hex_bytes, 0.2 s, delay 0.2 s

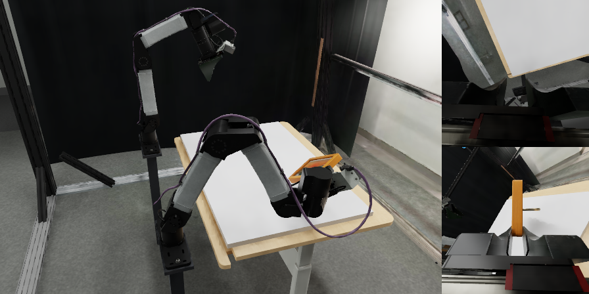R 295 592 862, 44 2 90, 61 73 -32, 21. L -45 434 1382, 41 91 -2, -8 1 -100, 44. Camera 731, 0 49 87, 100 0 0

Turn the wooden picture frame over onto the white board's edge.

8A58EE77F7CE8839A2FFF8008008008008008007D5
